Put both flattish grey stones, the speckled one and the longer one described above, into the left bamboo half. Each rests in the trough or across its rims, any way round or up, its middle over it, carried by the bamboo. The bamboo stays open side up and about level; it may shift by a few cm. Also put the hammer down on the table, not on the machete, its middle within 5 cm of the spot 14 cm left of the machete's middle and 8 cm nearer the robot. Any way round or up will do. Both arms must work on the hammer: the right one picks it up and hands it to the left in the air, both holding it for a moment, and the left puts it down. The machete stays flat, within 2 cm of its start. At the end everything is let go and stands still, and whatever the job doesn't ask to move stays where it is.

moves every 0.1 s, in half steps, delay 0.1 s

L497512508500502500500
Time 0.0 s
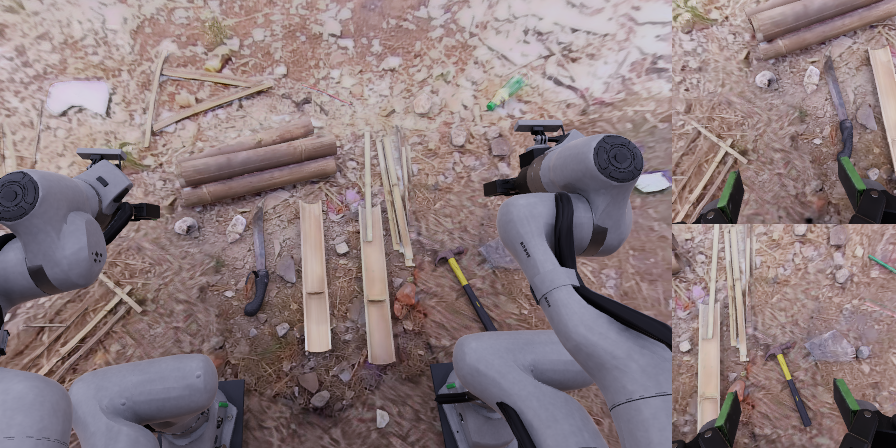C559 R596686381498588548600498508088e592645231 L392687367496588547600501507088e421644219

L494526518498506500500
L488556539496512500500
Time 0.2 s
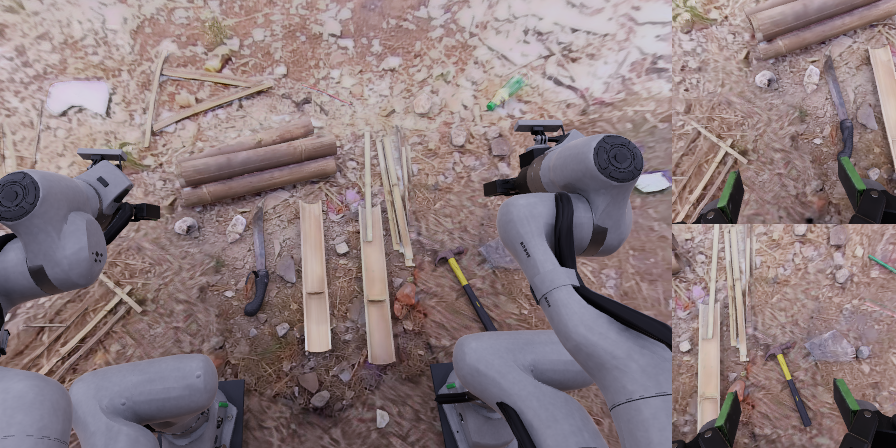C559 R596686381498588548600498508088e592645231 L391688367496588547600501506088e420642220

L485576553496516500500
L479598568494520499500
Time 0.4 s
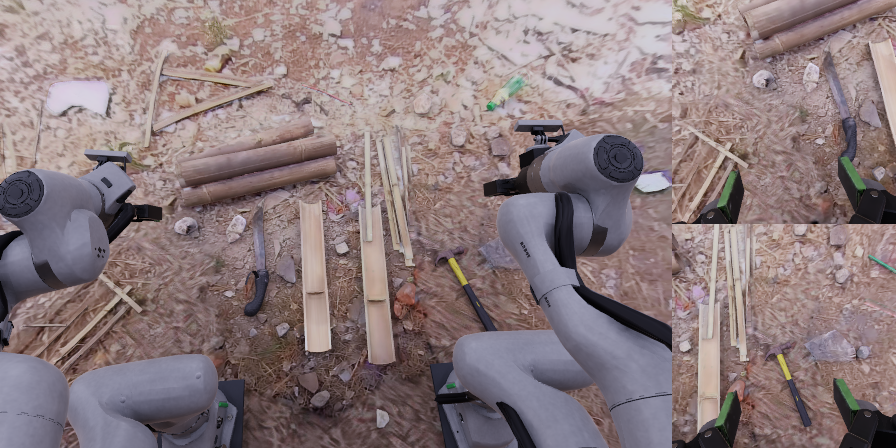C559 R596686381498588548600498508088e592645231 L390697373499589545600501500088e417636227

L477606574494522499500
L474610580494522499500
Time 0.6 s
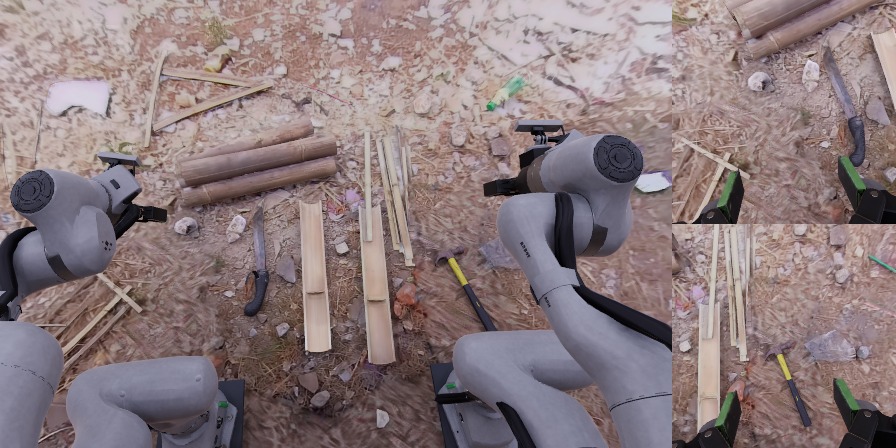C559 R596686381498588548600498508088e592645231 L387709380503591542600501492088e411628239

L476608580494522499500
L476606576494524499500
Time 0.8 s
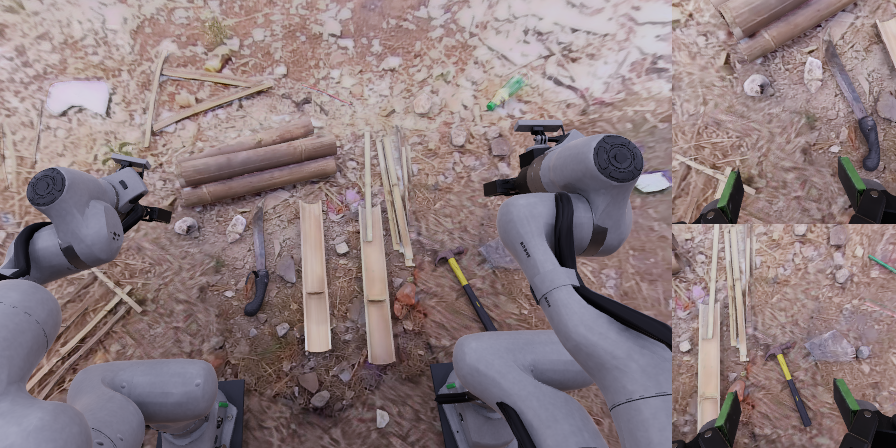C559 R596686381498588548600498508088e592645231 L385721388506592539599501483088e406621255

L476606578494524499500
L476608580496522500500
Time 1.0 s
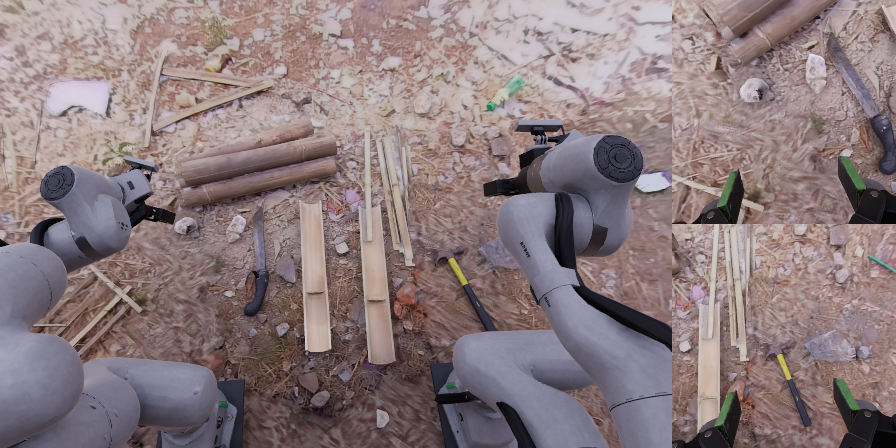C559 R596686381498588548600498508088e592645231 L382732395509593536597500475088e402618272

L476610580496522502500
L477602574494520501500
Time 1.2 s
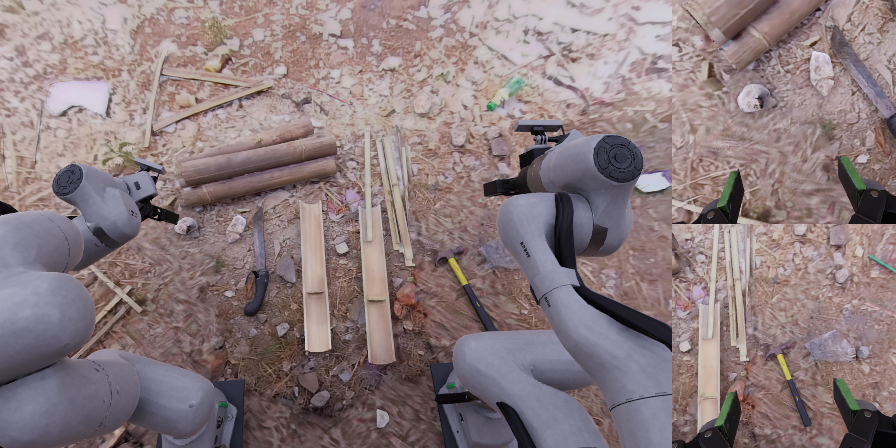C559 R596686381498588548600498508088e592645231 L380744402511594533594500467088e405619290

L485562551498514500500
L484564555498516500500
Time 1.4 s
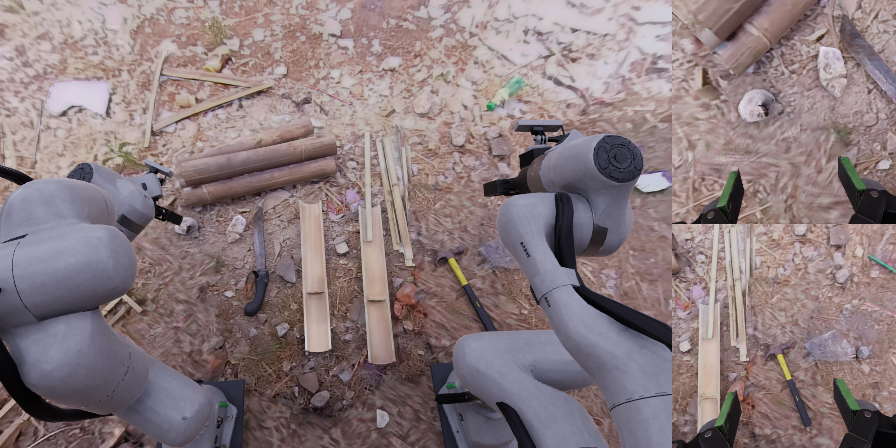C559 R596686381498588548600498508088e592645231 L378753409512595530592501462088e410621305

L480584560496520500500
L474620578492522501500
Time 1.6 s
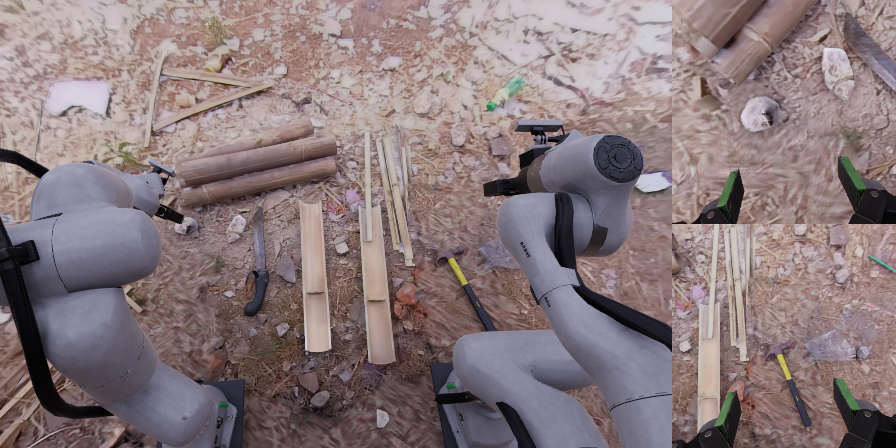C559 R596686381498588548600498508088e592645231 L375760413514595528589500455088e415628319

L482610581494520503500
L483578567498518500500
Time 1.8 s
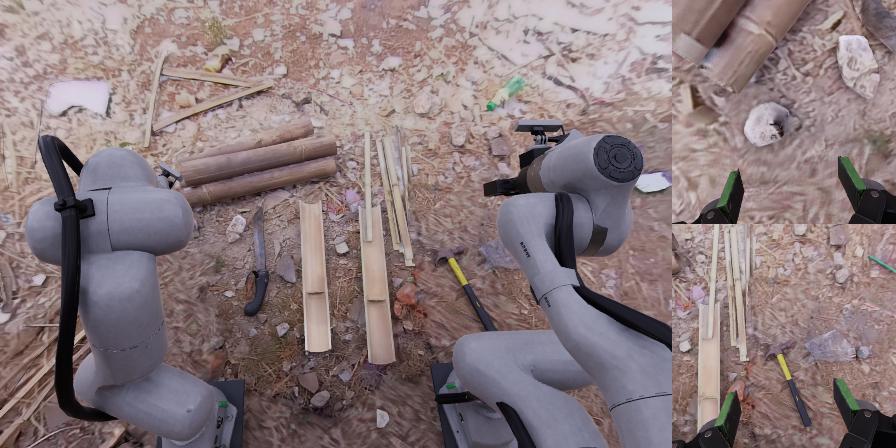C559 R596686381498588548600498508088e592645231 L374774422514596524585500448088e417636332

L486546541500512498500
L491536529500506500500
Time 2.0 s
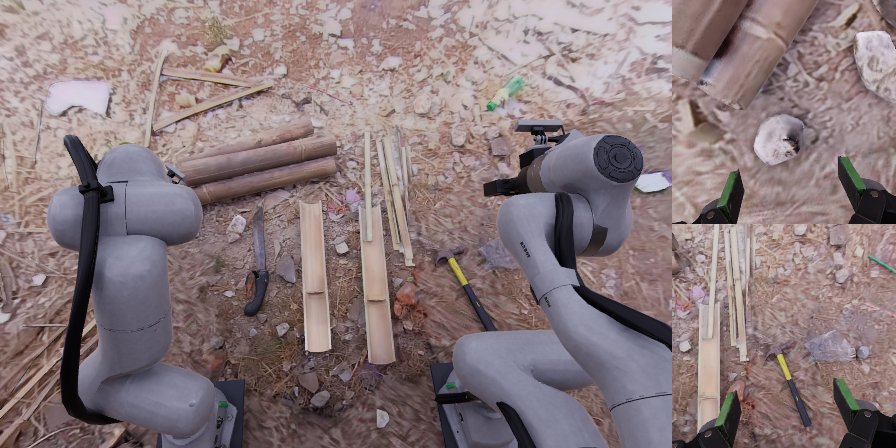C559 R596686381498588548600498508088e592645231 L372779426516596522583499444088e416642339

L501516514
L501504506
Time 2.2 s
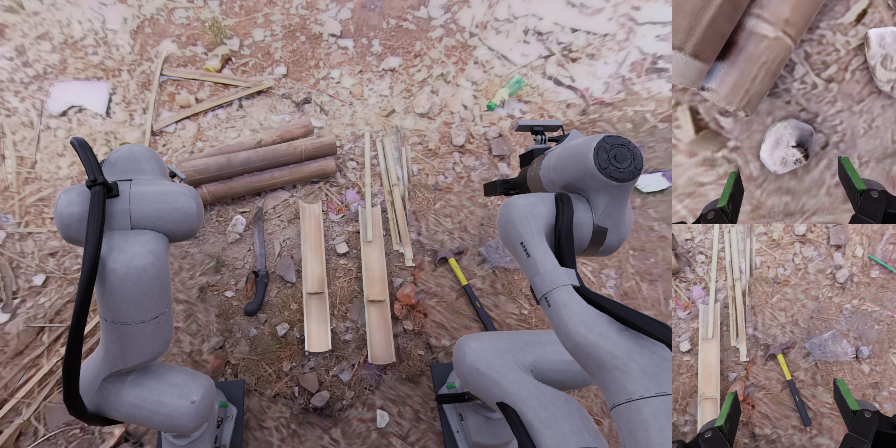C559 R596686381498588548600498508088e592645231 L372781428515596522582500443088e416645341

hold
hold
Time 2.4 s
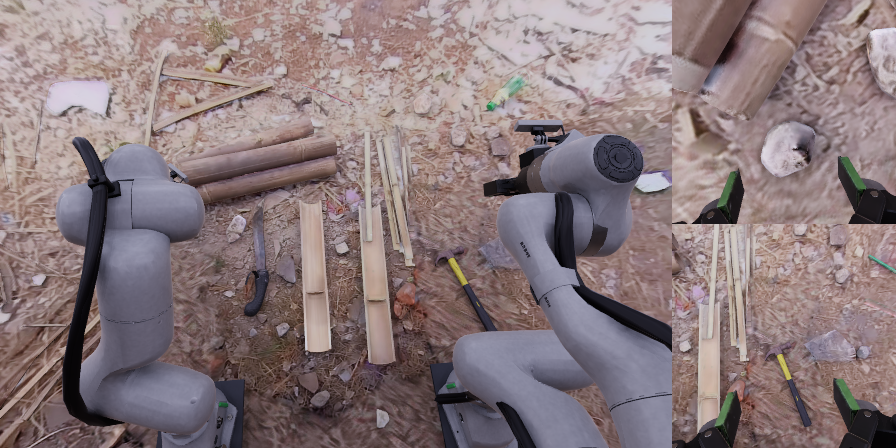C559 R596686381498588548600498508088e592645231 L371781428515596522582500443088e416645341

hold
hold
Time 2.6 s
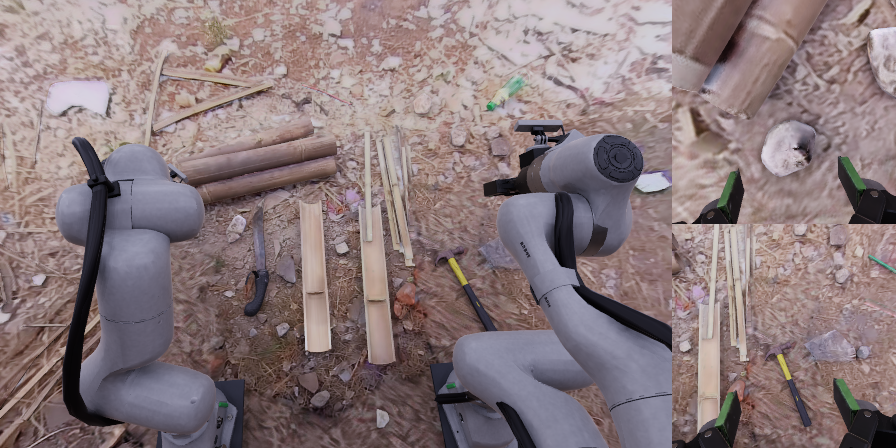C559 R596686381498588548600498508088e592645231 L371781428515596523582500443088e416645341

L502500500500492500500
L502500500500484500500
L502502500500466500500
